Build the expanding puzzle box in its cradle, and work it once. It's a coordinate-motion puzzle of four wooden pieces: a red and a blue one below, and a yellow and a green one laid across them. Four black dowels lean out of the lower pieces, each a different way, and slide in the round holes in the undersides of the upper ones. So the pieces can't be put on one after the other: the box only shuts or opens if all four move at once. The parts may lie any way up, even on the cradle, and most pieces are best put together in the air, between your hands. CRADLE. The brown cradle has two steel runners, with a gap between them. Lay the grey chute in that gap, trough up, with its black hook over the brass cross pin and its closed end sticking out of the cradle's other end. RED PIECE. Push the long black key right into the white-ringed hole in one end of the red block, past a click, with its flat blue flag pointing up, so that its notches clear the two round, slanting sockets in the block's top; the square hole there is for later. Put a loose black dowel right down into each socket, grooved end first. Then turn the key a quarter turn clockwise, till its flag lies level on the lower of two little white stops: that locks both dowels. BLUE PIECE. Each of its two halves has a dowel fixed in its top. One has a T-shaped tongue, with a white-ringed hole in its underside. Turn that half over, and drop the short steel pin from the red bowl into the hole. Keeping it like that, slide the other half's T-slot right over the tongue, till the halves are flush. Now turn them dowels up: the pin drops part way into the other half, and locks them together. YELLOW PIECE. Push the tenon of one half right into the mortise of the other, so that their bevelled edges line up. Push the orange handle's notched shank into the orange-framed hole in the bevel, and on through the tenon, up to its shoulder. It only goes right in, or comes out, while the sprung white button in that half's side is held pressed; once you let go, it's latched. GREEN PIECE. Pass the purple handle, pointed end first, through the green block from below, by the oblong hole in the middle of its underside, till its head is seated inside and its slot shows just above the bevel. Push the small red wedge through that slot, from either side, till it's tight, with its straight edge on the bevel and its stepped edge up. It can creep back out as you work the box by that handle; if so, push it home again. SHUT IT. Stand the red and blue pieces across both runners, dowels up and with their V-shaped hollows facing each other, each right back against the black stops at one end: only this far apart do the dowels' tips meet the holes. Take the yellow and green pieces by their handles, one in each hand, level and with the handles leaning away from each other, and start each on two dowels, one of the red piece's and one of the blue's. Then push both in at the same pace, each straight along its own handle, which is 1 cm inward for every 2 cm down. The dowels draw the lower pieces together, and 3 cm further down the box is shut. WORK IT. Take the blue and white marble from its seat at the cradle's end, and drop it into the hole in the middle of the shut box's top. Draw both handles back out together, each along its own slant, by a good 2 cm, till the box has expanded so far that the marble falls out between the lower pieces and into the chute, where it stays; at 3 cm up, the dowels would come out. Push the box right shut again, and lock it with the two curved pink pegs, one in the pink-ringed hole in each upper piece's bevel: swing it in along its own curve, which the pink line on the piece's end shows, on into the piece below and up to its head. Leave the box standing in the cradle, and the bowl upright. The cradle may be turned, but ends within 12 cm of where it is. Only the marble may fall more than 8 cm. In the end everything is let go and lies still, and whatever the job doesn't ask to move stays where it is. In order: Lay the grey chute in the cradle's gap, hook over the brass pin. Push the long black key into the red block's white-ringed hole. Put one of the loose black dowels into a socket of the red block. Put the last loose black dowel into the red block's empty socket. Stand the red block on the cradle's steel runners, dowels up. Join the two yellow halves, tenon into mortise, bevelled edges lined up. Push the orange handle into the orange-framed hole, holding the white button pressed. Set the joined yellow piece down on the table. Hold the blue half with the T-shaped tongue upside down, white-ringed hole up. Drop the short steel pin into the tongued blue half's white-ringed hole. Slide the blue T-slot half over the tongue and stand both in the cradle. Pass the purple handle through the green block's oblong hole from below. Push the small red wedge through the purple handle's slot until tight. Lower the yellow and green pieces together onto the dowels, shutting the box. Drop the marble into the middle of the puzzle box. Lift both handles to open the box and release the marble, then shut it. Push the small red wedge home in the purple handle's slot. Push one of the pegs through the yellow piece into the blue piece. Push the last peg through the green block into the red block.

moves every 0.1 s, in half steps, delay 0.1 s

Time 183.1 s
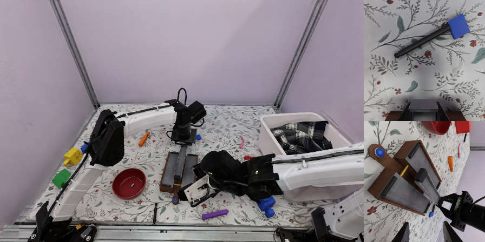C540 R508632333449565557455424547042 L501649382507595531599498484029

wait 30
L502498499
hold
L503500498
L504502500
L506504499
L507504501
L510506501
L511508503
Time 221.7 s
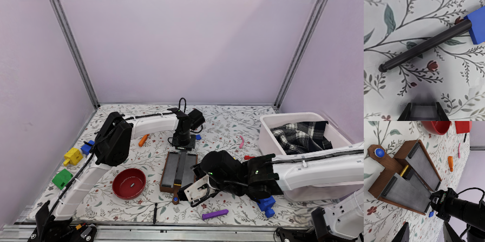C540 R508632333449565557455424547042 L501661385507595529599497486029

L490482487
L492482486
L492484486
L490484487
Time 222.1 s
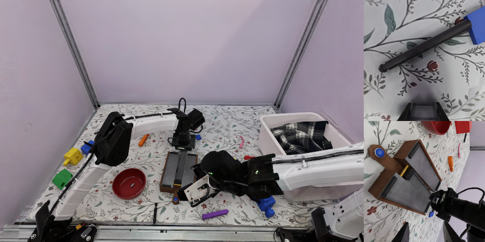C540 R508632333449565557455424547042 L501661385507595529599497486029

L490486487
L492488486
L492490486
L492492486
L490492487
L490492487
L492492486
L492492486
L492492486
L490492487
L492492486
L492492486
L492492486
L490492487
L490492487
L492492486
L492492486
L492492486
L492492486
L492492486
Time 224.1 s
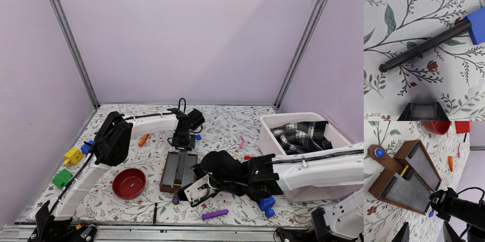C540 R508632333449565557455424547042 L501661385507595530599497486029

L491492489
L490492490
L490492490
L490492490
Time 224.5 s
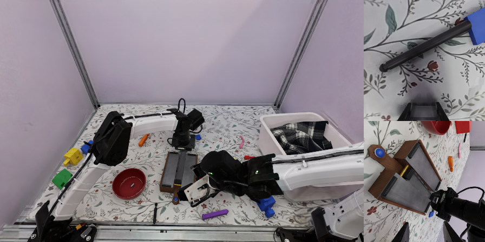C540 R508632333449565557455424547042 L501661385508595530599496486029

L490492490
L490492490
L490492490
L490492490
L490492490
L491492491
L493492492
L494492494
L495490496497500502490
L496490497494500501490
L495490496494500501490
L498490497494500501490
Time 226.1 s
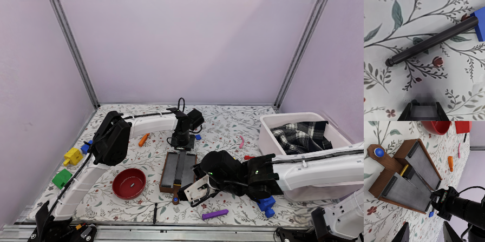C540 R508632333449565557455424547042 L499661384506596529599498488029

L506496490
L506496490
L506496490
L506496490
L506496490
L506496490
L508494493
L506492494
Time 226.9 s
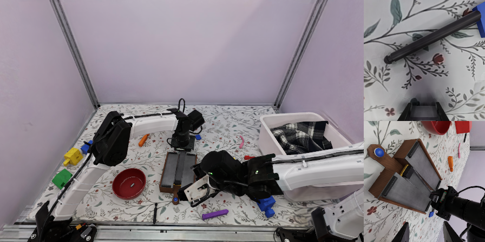C540 R508632333449565557455424547042 L499661383505596528599498488029

L507492496
L507492496
L507492496
L506492494
L507492496
L507492496
L507492496
L507492496
L507492496
L507492496
L506492499
L506490499
L506490499
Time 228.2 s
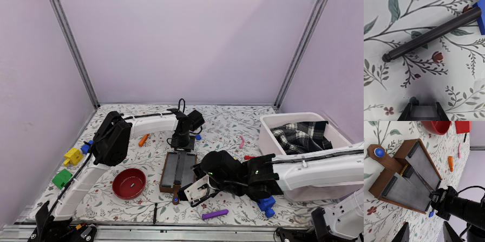C540 R508632333449565557455424547042 L499661383505596527599498488029

L506490499
L506490499
L506490499
L504490500
L504490500
L505492502
L505490502
L504492503
L504492503
L504492503
L505492504
L505492504503502498514
L505490504503502498514
L505490504503502498514
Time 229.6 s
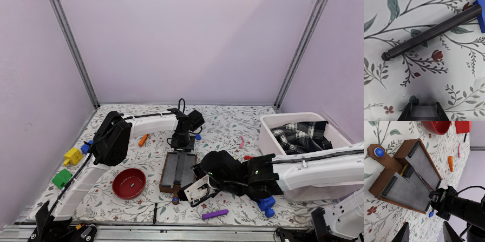C540 R508632333449565557455424547042 L499661382505596526599498487035

L507492505
L509492509504498495500
L509492509506498494500
L509492509506498494500
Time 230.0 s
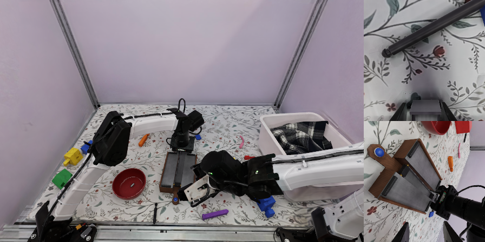C540 R508632333449565557455424547042 L499661382504597525599499485042

L512490509506498494500
L509492509506496494500
L509492509506496494500
L509492509506496494500
L509492509506496494500
L509492509506496494500
L509492509506496494500
L509492509506496494500
L509492509506496494500
L509492509506496494500
L509492509504496495500
L508496507504498495500
L505500504
L505500504
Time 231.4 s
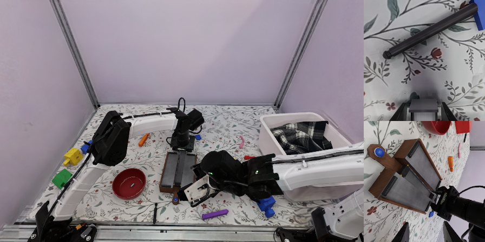C540 R508632333449565557455424547042 L499660382506596526599498486042

hold
hold
hold
hold
hold
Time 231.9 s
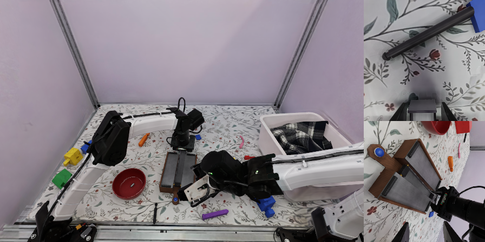C540 R508632333449565557455424547042 L500660382506596527599497486042

hold
hold
hold
hold
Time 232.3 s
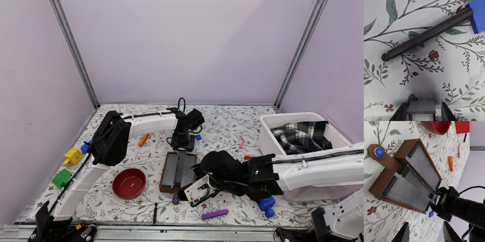C540 R508632333449565557455424547042 L500660383507596527599497486042

hold
L497496499
L497492499
L498480497
L497468495
L496452493
L494440494501504502500
L492434502504510500500
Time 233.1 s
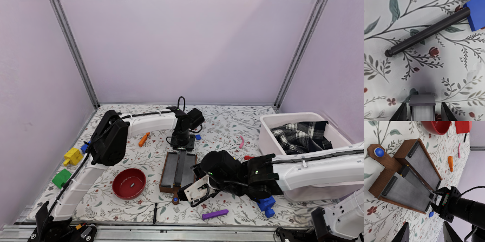C540 R508632333449565557455424547042 L500658382507596527599497486042

L490434510506518499500
L487444518510530497500
L481460524511538499500
L479482528509548500500
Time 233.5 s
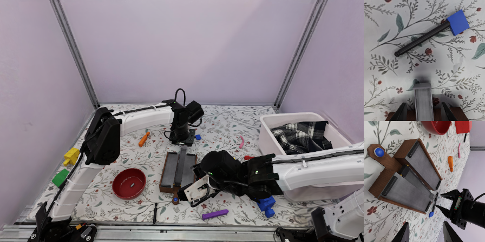C540 R508632333449565557455424547042 L499648382510595530597496478042

L481492536510552497500
L487496539511556496490
L494492538512560493490
L501486538515562489493
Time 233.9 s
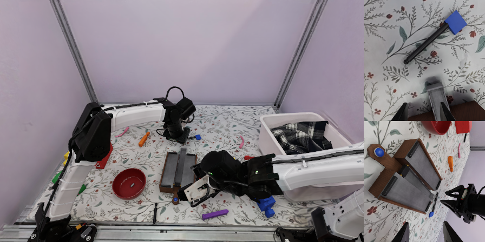C540 R508632333449565557455424547042 L494647385516594530591498458036

L501482538516564488500
L501482538516564488500
L501482538516564488500
L503484537516564488500
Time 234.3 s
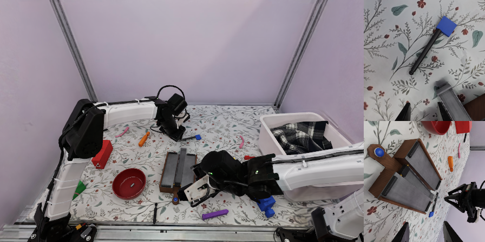C540 R508632333449565557455424547042 L492646390526592530577499436033

L501486534515564489500
L501488531515564489500
L500488530515562489500
L507498528513556490500
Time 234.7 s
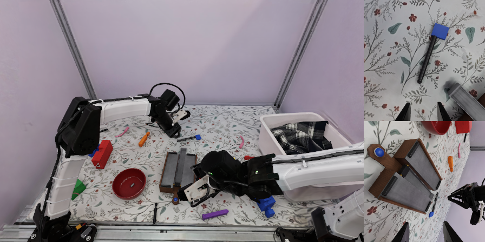C540 R508632333449565557455424547042 L490644395535589528560501420033

L512506525511550491500
L517508518509538491500
L521516518505528493500
L523522521502522492500
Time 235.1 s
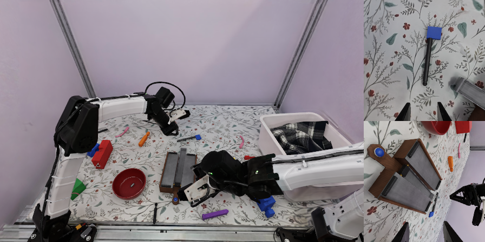C540 R508632333449565557455424547042 L489643397543587524541505409033

L522528522501518493500
L519530522501514493500
L517532518499510494500
L519530517499508494500
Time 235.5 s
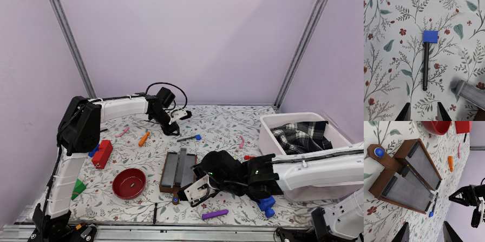C540 R508632333449565557455424547042 L491644398545586523536507407033

L519532514497508495500
L517532514497508495500
L516526512497508495500
L516520512499508494500
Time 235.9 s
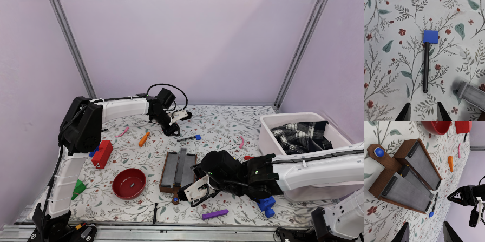C540 R508632333449565557455424547042 L491645399545586523535507407033

L516518512499508494500
L516518512497506495500
L515520510497506495500
L515520510496506493500
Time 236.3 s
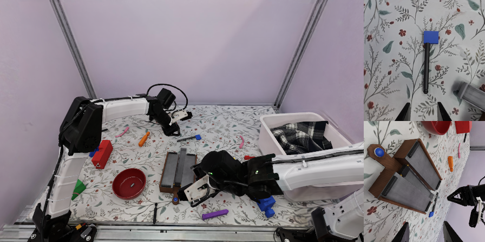C540 R508632333449565557455424547042 L492645399545586524535507407033

L515520510496506493500
L515522510497506495500
L515522510497506495500
L515522510497506495500
L513522511497506495500
L513522511497506495500
L513522511497506495500
L515522510497506495500
L515522510497506495500
L512520509495506496500
L509514509497504495500
L509508509498504497500
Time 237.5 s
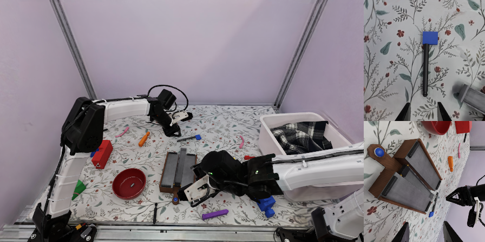C540 R508632333449565557455424547042 L492647399546586523534506406033

L506510506498504497500
L506510506
L506512506
L506510506
L506510506
L506512506
L507512505498504497500
L509512504498504497500
L511512503498504497500
L511512503498504497500
L509512504498504497500
L507512505498504497500
L507512505498504497500
L509512504498504497500
L508512502498504497500
L509512504498504497500
L506512503498504497500
L506512503496504497500
L506512503496504497500
L506514503496504497500
L508512502496504497500
L508512502496504497500
L508514502496504497500
L506512503496504497500
L506514503496504497500
L506512503496504497500
L508514502496504497500
L508512502496504497500
L508512502496504497500
L506512503496504497500
L506512503496504497500
L506514503496504497500
L508512502496504497500
L508512502496504497500
L508512502496504497500
L509516504496504497500
L512520505496504497500
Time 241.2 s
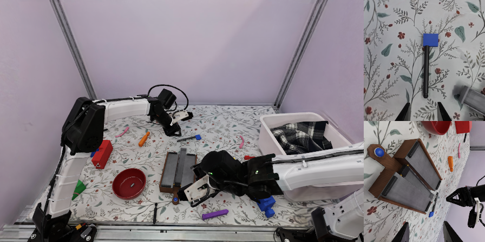C540 R508632333449565557455424547042 L493646400546586523534507406033

L516532505496504497500
L520540507
L525546511
L530546513500504496500
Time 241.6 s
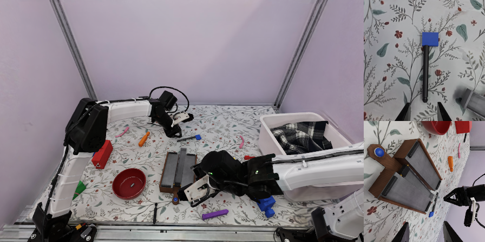C540 R508632333449565557455424547042 L494650400546586522534505406033

L531538510502504495500
L533530509502504495500
L530522508502504495500
L528520509502504495500
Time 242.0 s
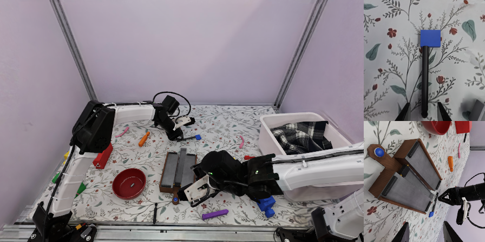C540 R508632333449565557455424547042 L496656401546586521533505406033

L524520507502502495500
L524522505
L524522505
L521520504
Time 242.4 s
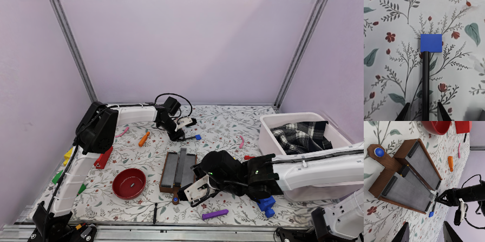C540 R508632333449565557455424547042 L498658402547585522532506406033

L518518504
L516514505
L516510505
L515508503
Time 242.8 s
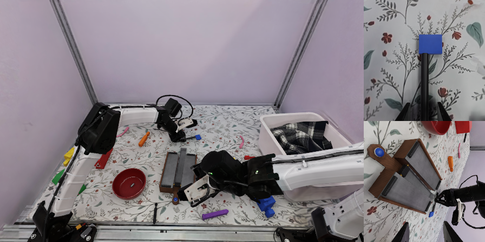C540 R508632333449565557455424547042 L499660403547585522532506405033

L513510502
L512510500
L512510500
L512510500
L512510500
L512510500
L512510500
L512510500
L509508500
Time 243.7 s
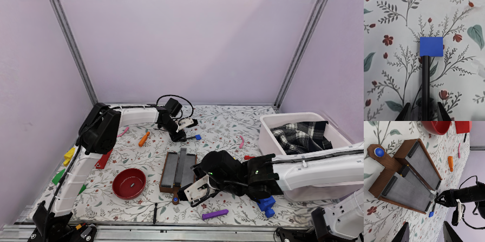C540 R508632333449565557455424547042 L499660403548585522532506406033

L509506500
L507504501
L507504501
L509504500
L507504501
L507504501
L507504501
L507504501
L507504501
L506504499
L506504499
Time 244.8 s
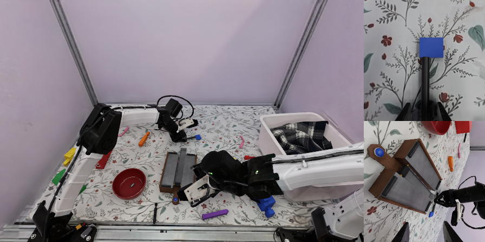C540 R508632333449565557455424547042 L500661403548585522532506406033

L503502498
hold
hold
L502500499499502498468
L502500499499502498468
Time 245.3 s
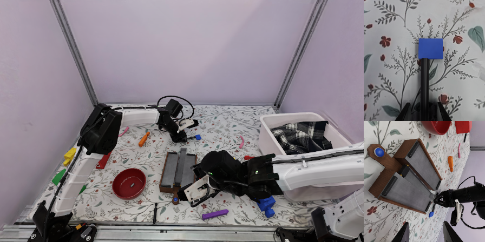C540 R508632333449565557455424547042 L500661403549585521532505405025

L502500499500502500483
L500500500500500500492
L500500500500500500492
L500500500500500500492
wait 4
L499494498
L499486498
L494470501
L489452501
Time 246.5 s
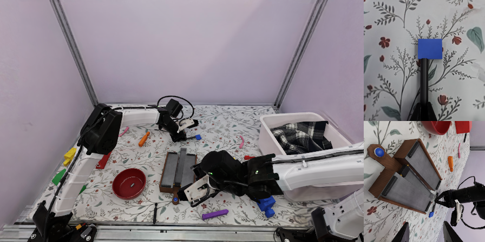C540 R508632333449565557455424547042 L501661403549585521532505405009

L486438496498494501492
L481426490498488501492
L472424486498478501492
L465416487502468499492
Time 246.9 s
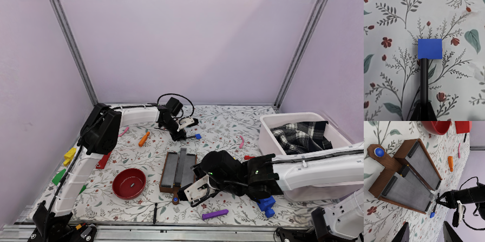C540 R508632333449565557455424547042 L500658402548585520534503406009

L455426486504456500492
L449448483503448501492
L449468487504442500492
L448478493504438500492
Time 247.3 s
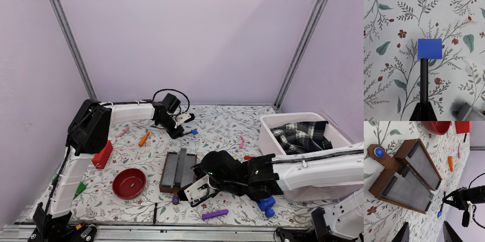C540 R508632333449565557455424547042 L496651400545585526547502412009

L445476496506436499492
L444468499508434498492
L444464499510434497492
L444462499511434499492
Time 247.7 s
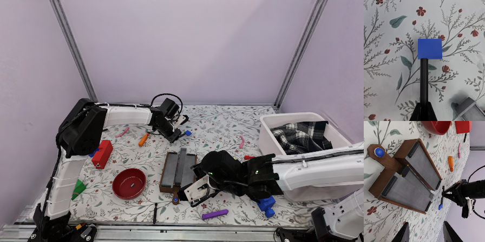C540 R508632333449565557455424547042 L490653396534587536571501430009

L441466496509434500492
L438470496509434500492
L434474493507432501492
L432476490507432501492
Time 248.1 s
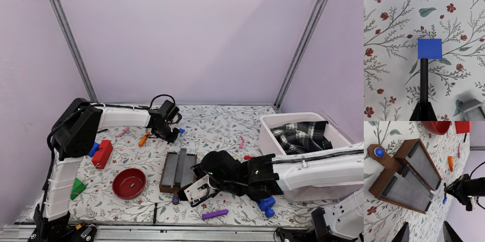C540 R508632333449565557455424547042 L485652394524586545588501452009

L430476486506432503492
L425478480505434504492
L422478479503434505492
L418480477504434507492
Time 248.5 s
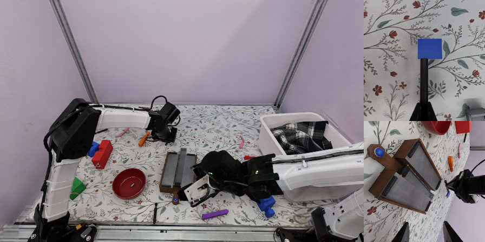C540 R508632333449565557455424547042 L480651393512586550598499479009

L418480477502432508492
L419480474502432508492
L419478474503434510492
L424472478505434509492
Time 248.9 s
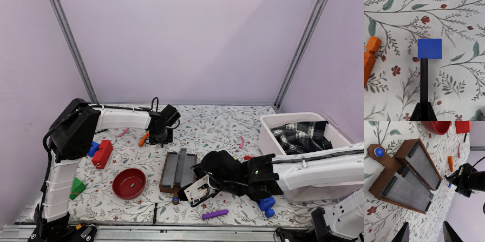C540 R508632333449565557455424547042 L474652390497587549600499508009

L424470483507434508492
L423472486505434509492
L419480481504434511492
L417486478501434513492
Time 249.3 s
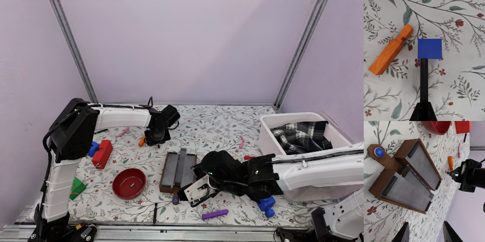C540 R508632333449565557455424547042 L468650388485587547593497536009

L415494474500434516492
L412500474498434517492
L407498474496434518492
L406494475496434518492
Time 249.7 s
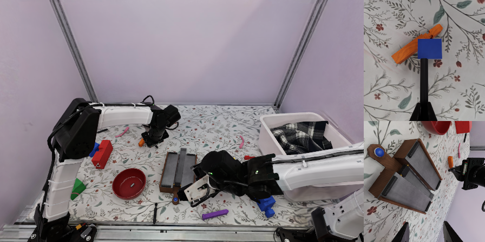C540 R508632333449565557455424547042 L464650385475588540580495560009

L406492475497434520492
L408492471497436520492
L412496469495440519492
L416500469495444519492
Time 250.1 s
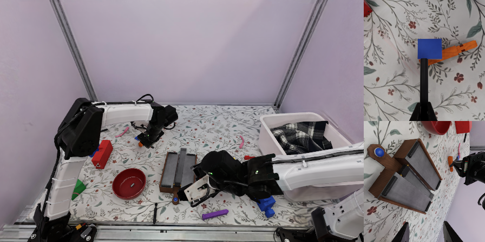C540 R508632333449565557455424547042 L457650384465589530558496581009

L425512473494454517492
L433524474494462517492
L445530476493474516492
L452532476493482516492
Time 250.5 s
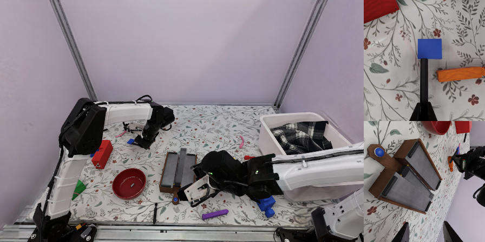C540 R508632333449565557455424547042 L452652383459588522541496591009

L455530477491488517492
L456526479491492517492
L457524480491496517492
L457524480491496517492
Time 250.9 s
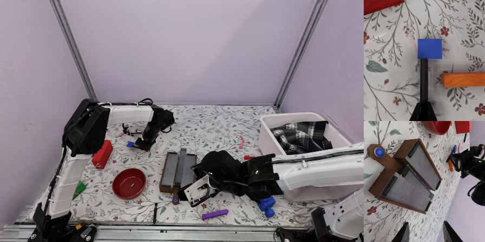C540 R508632333449565557455424547042 L452656382457588520535496594009

L457524480491498517492
L457522480491498517492
L457520480491498517492
L457516480491498517492
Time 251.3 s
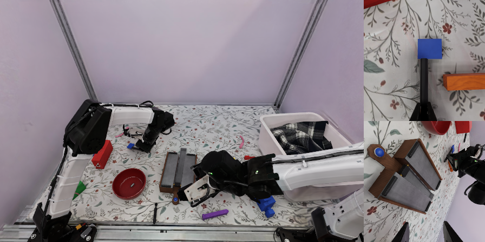C540 R508632333449565557455424547042 L452658382457588520535496594009

L458514482491498517492
L457514480491498517492
L456512479491498517492
L456510479491498517492
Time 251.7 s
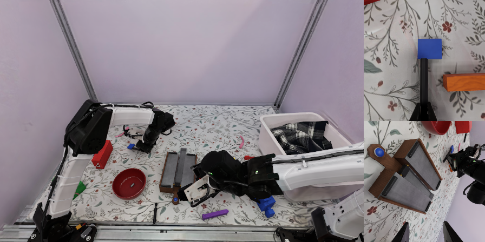C540 R508632333449565557455424547042 L452659382458588520535496594009

L456510479491498517492
L458510478491498517492
L458510478491498517492
L458510478491498517492
L458510478491498517492
L458510478491498517492
L463508479489498513492
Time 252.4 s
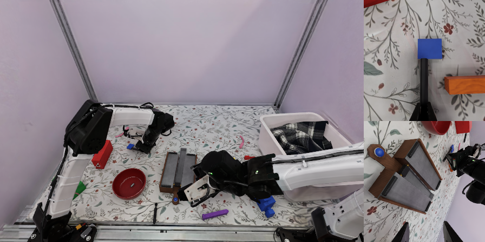C540 R508632333449565557455424547042 L451660382456587520535496594009

L472504483491498509492
L481502486491498505492
L486502487491498505492
L488502486492498502492
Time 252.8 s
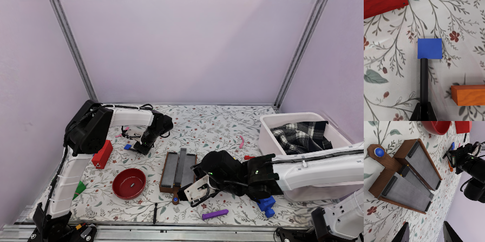C540 R508632333449565557455424547042 L448661381452586519535498594009

L489502488492498502492
L489502488492498502492
L490502487492498502492
L490502487492498502492
L490502487492500502492
L491502489492500502492
L490502487492500502492
L491502489492500502492
L491502489492500502492
L491502489492500502492
L491502489492500502492
L491502489492500502492
L493502488492500502492
L494502490495500503514
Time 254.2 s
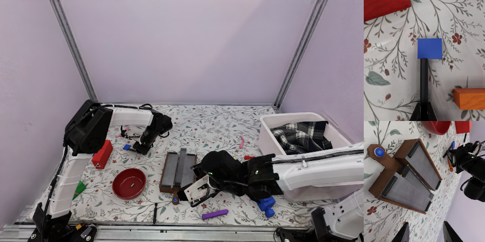C540 R508632333449565557455424547042 L447661381452586518534500594009

L498502492497500502513
L499502494498500501512
hold
hold
